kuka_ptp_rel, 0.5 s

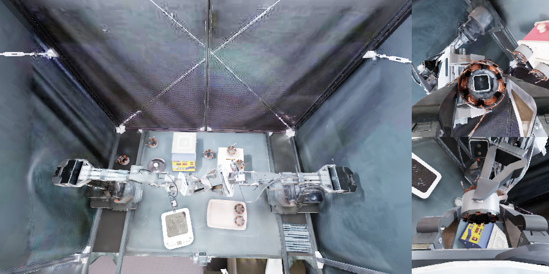R joints -2 -17 27 0 16 129, 3 -6 308, 2 89 -46, 64 35 69, 57. L joints 0 -16 28 -1 13 127, -4 2 310, -2 -90 -44, 60 34 -73, 57. Camera -178 5 1151, 44 0 -90, 2 -100 1

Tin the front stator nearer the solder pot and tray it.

R: PTP_REL {A1 0.00, A2 0.29, A3 -0.13, A4 -0.03, A5 0.00, A6 0.25}
R: GRIP(44.2)
L: PTP_REL {A1 0.23, A2 0.11, A3 -0.12, A4 -0.77, A5 0.03, A6 0.84}
L: GRIP(65.2)
